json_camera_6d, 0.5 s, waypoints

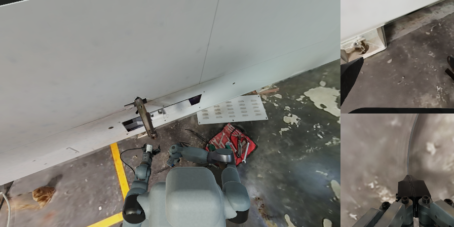R 36 415 1511, -2 48 88, -82 -51 26, 1. L -137 240 1377, 12 -46 88, 99 11 -8, 101. Camera 1563, -1 -45 -89
{"right": {"position": [0.036, 0.415, 1.511], "rotation": [-0.570, 0.717, -0.400, -0.821, -0.507, 0.261], "gripper": 0.001}, "left": {"position": [-0.137, 0.240, 1.377], "rotation": [0.061, -0.883, -0.465, 0.991, 0.110, -0.079], "gripper": 0.101}}

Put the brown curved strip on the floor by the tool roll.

{"right": {"position": [0.035, 0.416, 1.510], "rotation": [-0.569, 0.717, -0.401, -0.822, -0.506, 0.261], "gripper": 0.025}, "left": {"position": [-0.137, 0.240, 1.377], "rotation": [0.061, -0.883, -0.465, 0.991, 0.110, -0.079], "gripper": 0.101}}
